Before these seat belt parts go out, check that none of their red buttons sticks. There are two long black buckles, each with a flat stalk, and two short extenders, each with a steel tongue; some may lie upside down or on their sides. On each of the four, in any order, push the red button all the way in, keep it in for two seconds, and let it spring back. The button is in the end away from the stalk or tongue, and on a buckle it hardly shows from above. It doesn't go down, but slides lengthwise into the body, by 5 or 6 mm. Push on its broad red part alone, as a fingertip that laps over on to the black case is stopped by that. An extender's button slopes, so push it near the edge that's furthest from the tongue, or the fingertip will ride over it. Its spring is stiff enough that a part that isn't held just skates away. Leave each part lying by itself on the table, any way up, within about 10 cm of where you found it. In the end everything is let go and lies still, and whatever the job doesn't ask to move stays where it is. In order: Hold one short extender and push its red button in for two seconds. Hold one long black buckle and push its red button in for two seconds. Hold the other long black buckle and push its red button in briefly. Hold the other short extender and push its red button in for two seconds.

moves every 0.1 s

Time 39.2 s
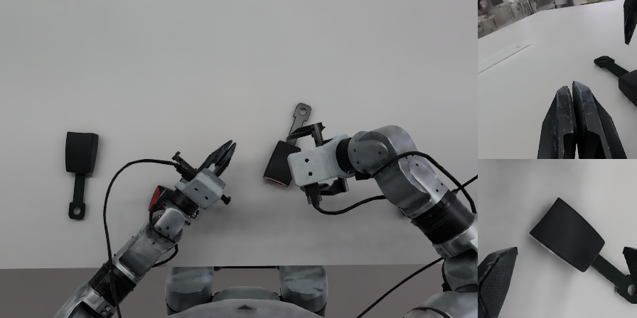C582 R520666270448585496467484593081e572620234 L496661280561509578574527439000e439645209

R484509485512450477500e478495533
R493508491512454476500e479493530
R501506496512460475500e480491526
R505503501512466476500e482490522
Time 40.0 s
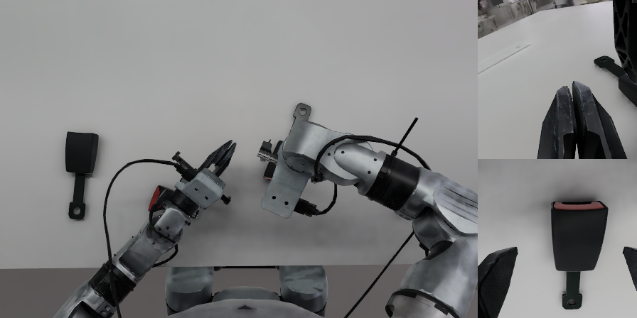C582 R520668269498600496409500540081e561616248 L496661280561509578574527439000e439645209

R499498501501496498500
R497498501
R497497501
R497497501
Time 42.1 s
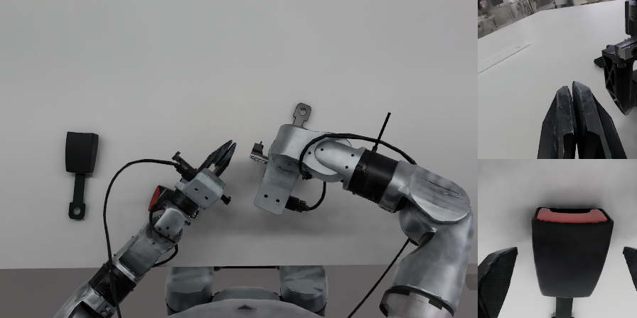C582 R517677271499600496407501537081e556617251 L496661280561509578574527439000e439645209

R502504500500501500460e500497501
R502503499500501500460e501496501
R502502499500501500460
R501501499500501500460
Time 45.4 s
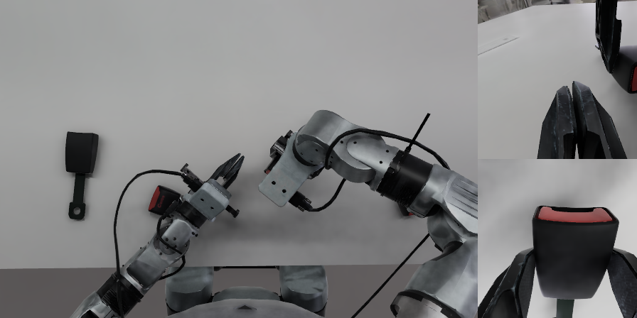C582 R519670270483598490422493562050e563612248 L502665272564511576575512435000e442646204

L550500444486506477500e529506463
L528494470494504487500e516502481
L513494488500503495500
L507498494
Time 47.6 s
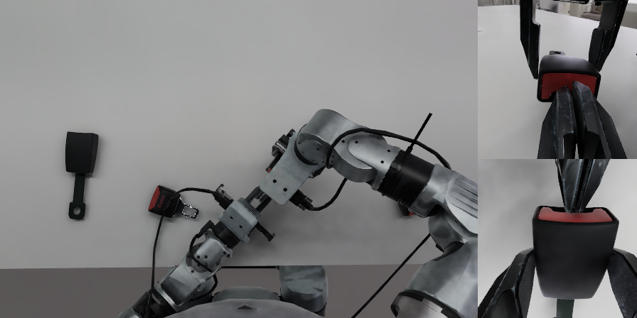C582 R519670271484598490423493563050e563612248 L515666265568506573573495432000e452649200

R498501498 L504502506
R497501498 L504502506
R498501499 L504502506
R498500498 L504502506
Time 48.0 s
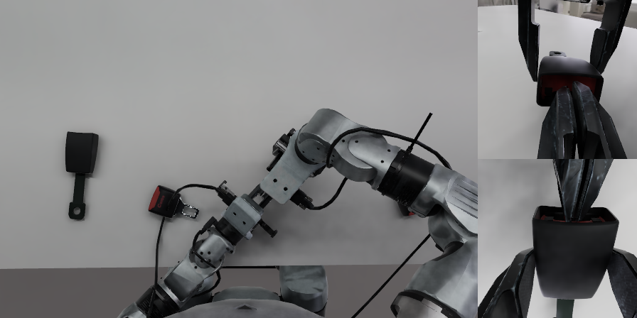C582 R520670271484598491423493563050e563612248 L516666267568506573573495432000e453650201

R497500497 L503501505
R496500496 L502501504
R495500496499498502490 L501501503
R495500496 L501501503
R495500496499498502490 L501501503
R495500496499498502490 L501501503
R495500496499498502490 L501501503
R495500496499498502490 L501501503
R495500496499498502490 L501501503
R496500496 L501501503
R496500496499498501490 L501501503
R495500496 L501501503
R496500496 L501501503
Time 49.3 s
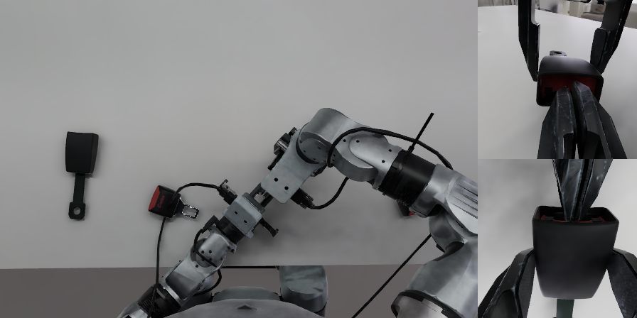C582 R520670272485598491423493564050e563612248 L517666267568506573573495432000e453650201

R496500496498498502490 L501501503
R496500496499498502490 L501501503
R495500496 L501501503
R495500496 L501500503
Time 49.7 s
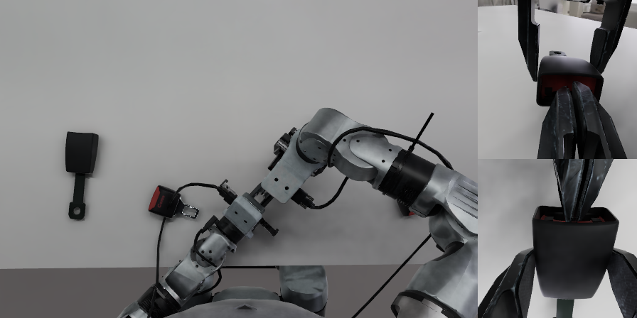C582 R520670272484598491423493563050e563612248 L517666267568506573573495432000e453650201

R495500496 L501500503
R495500496 L501501503
R495500496 L501501503
R496500496 L501500503
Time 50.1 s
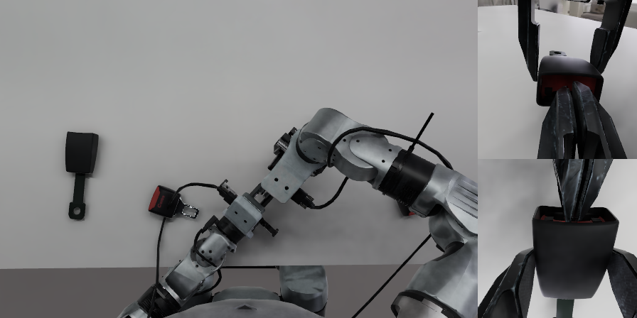C582 R520670272484598491423493563050e563612248 L517666267568506573573495432000e453650201

R496500496 L501500503
R495500496 L501500503
R495500496 L501500503
R496500496 L501500503
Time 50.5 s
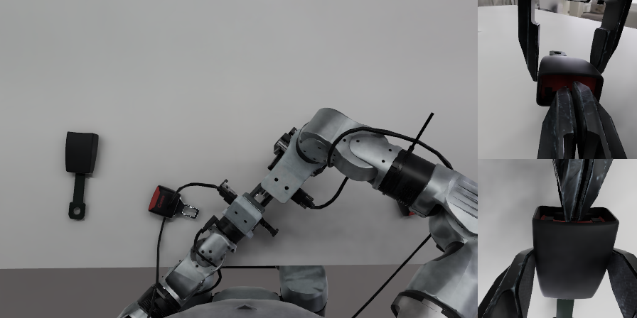C582 R520670272484598491423493564050e563612248 L517666267568506573573495432000e453650201

R496500496 L501501503
R496500496 L501500503
R495500496 L501500503
R495500496 L501500503
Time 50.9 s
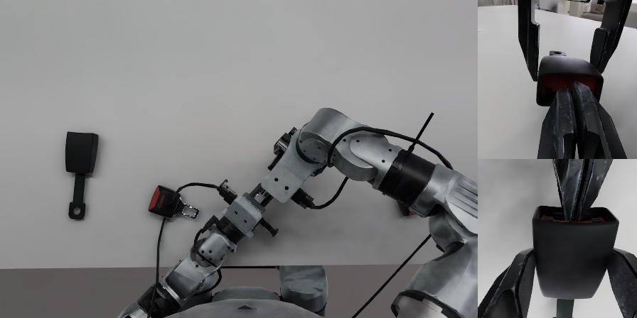C582 R520670272484598491423493564050e563612248 L517666267568506573573495432000e453650201

R496500496 L501500503
R495500496 L501501503
R495500496 L501500503
R496500496 L501500503
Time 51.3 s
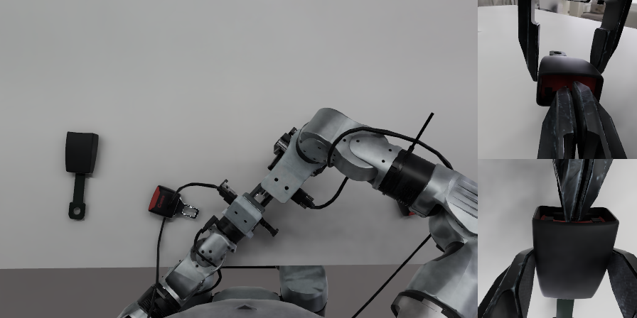C582 R520670272484598491423493564050e563612248 L517666267568506573573495432000e453650201

R496500496 L498500498
R495500496 L494499494
R496500496 L491498491
L491495491
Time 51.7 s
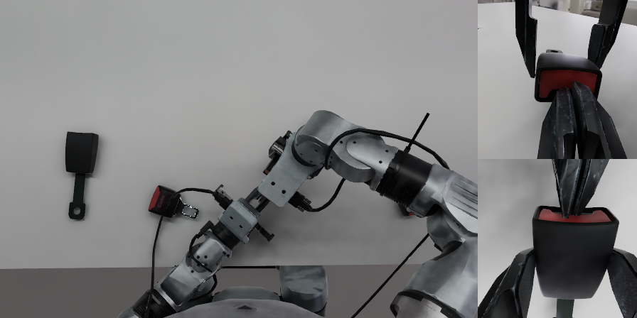C582 R518670270482598489421492561050e563612248 L514667264568508573573495432000e451649199

R503500501 L490495492
R505501503 L488494492
R505501503 L487494493
R504501503 L486494494
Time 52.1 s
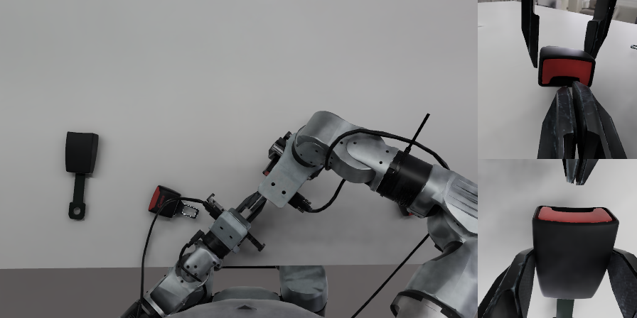C582 R518670270482598489421492561050e563612248 L511667261569508572573495431000e448647196

R503500503 L486494495500500498540
R502500502 L486494495500500498540
L485494496501499499540
L485494496501499499540
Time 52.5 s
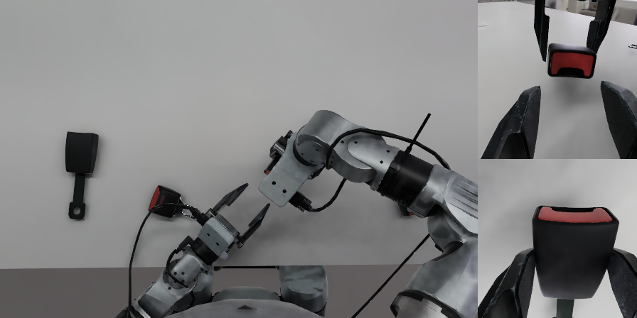C582 R519670270482598489422493562050e563612248 L506666258569508572573495431051e444645194

L485494497501499499539
L484493497501500499524
L485491497501500499509
L486490497
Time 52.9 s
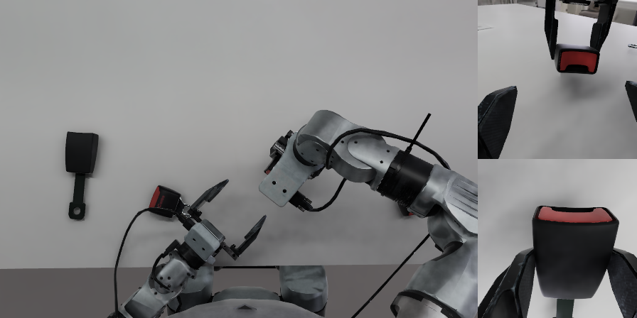C582 R519670270482598490422493562050e563612248 L501664257569507572572495431081e440642192

L489486499
L492484500
L495483501
L497483502
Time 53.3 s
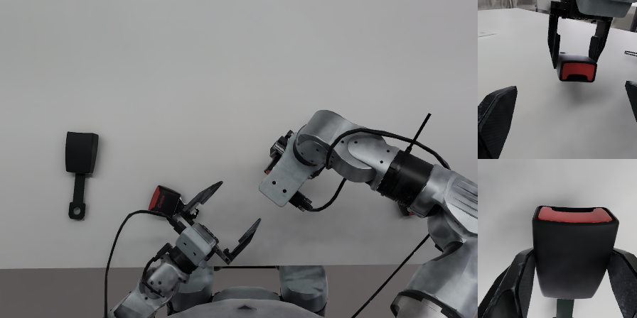C582 R519670270482598490422493562050e563612248 L499659256570506572572495431081e438639191

L497489502
L498494502
L498499502
L498499502
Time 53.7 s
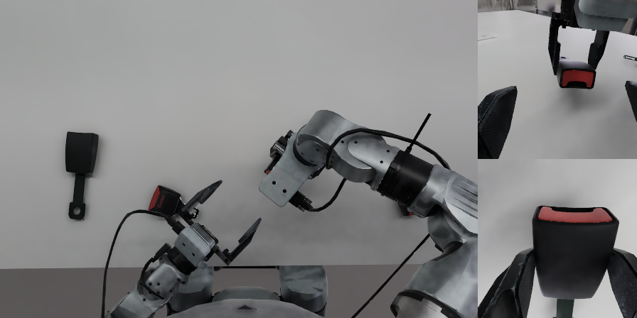C582 R519670270482598490422493562050e563612248 L499657256569506572572495431081e437639191

L498500501
L498500501
L498500501
hold
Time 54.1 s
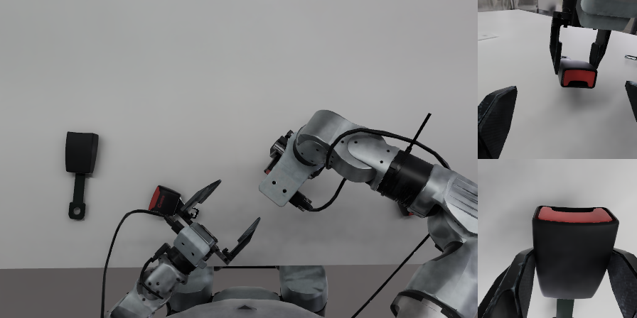C582 R519670270482598490422493562050e563612248 L499657256569506572572495431081e437638191

hold
R501503500501499496490e497502502
R501507501504498490490e491507504
R500508503507497485490e487511505
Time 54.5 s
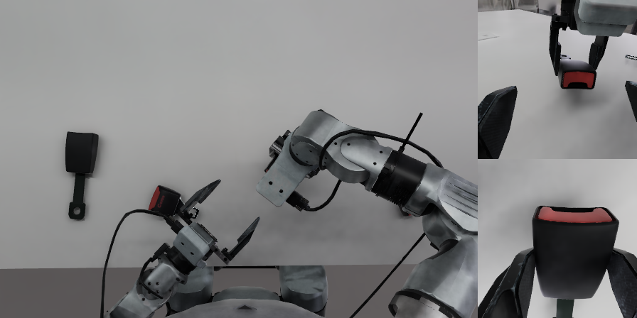C582 R519670271487599491421495561050e562613249 L498657256569506572572495431081e437638191

R500507502507498487490e488511504
R502504501504500492490e494507501
R503503500501500497490
R500502498
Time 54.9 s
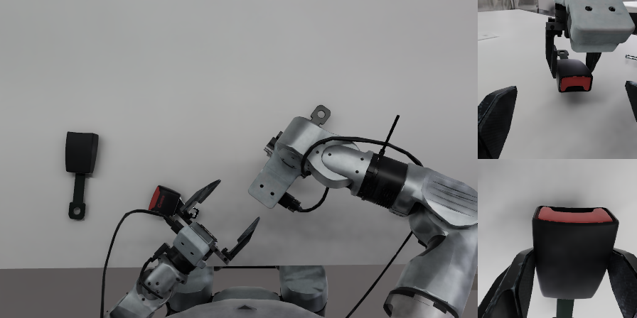C582 R519672272498600497420500560050e559615250 L498657256569506572572495431081e437638191

R500502498
R500502498
R500502498
R500501498
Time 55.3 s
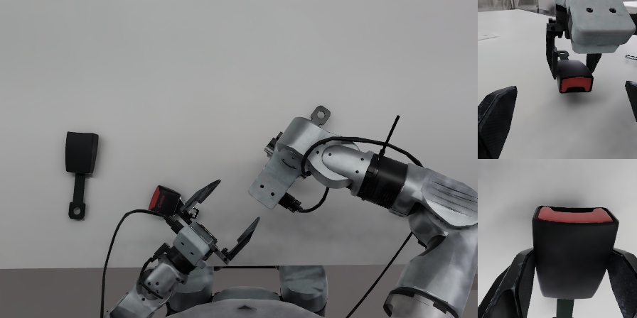C582 R519672271498600497420500560050e559615250 L498657256569506572572495431081e437638191

hold
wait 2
R499504500
R499509500
R500512500
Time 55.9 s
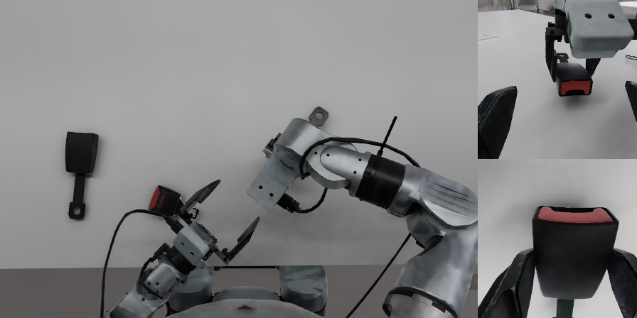C582 R518674271498600496420500559050e559616250 L498657256569506572572495431081e437638191

R502513500
R502512499
R502510499
R502508499e498496503
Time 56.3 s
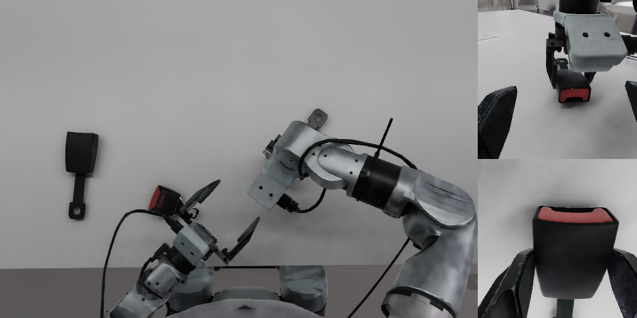C582 R518677271498600497420500559050e558618250 L498657256569506572572495431081e437638191

R501506499e498495503
R501504498499500499515
R502503499499501499515
R501496499500501499530
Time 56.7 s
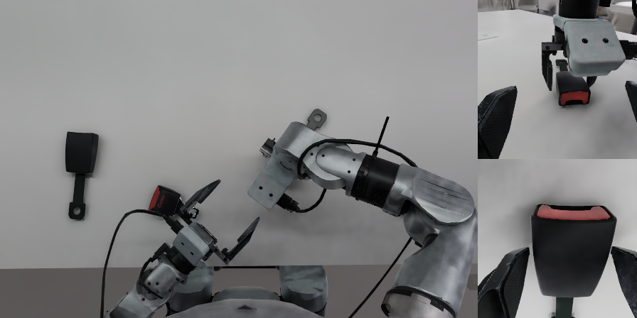C582 R518678272498600498419500559067e558616250 L498657256569506572572495431081e437638191

R501491498499501499520
R500487498499500500510
R500485499
R500484499
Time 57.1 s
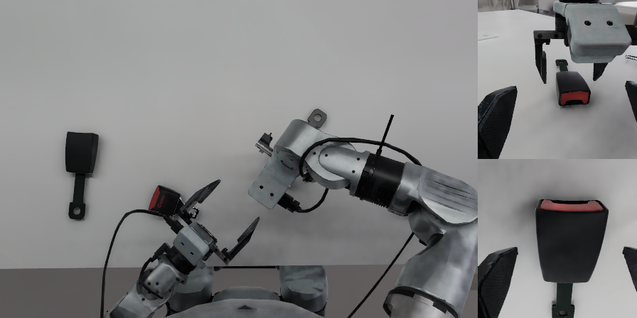C582 R519673272499600498419500559081e559614251 L498657256569506572572495431081e437638191

R500484498
R500485498
R500485499e501484504
R499484499e501482504
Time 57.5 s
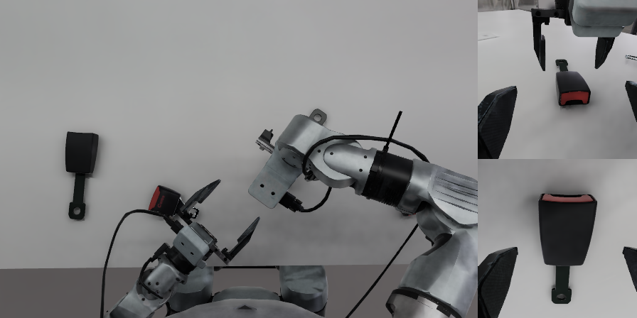C582 R519668272498600498419500559081e559611251 L498657256569506572572495431081e437638191

R501486497
R501494494
R502498497
hold
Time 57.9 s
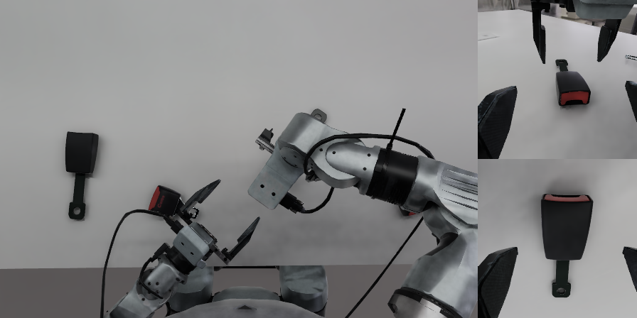C582 R518665272498600498419500559081e560608252 L498657256569506572572495431081e437638191

hold
hold
L498501502499499501500e500500500
L491506508498497503500e499500500
L481513516496494507500e498499502
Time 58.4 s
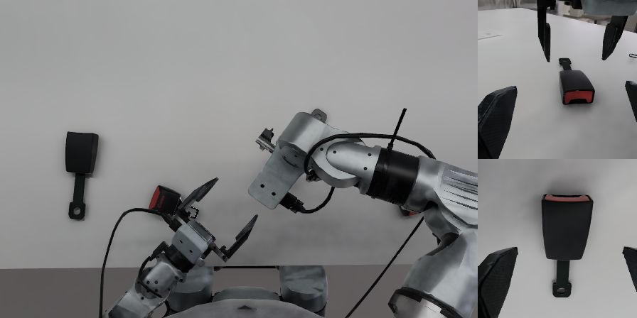C582 R518664272498600497419500559081e560608252 L497658258567508574574496433081e436638191

L469519523493491510500e497499503
L458524529491488513500e495498504
L448524532489485514500e495498505
L439523533488483514500e494498505
